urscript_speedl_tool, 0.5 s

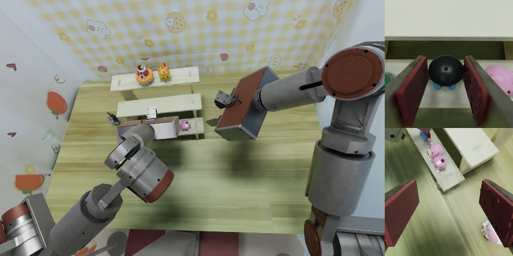R 24 432 225, -52 81 27, 46 0 89, 52. L -161 524 256, -4 81 59, 100 0 7, 30. Camera 627, -9 91 40, 100 10 0

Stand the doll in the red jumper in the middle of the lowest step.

speedl(in_tool([0.000, 0.000, 0.000, 0.00, 0.00, 0.00]), a=5) # right
rq_move(96) # right
speedl(in_tool([-0.008, 0.000, 0.007, 0.00, 0.00, 0.00]), a=5) # left
rq_move(216) # left
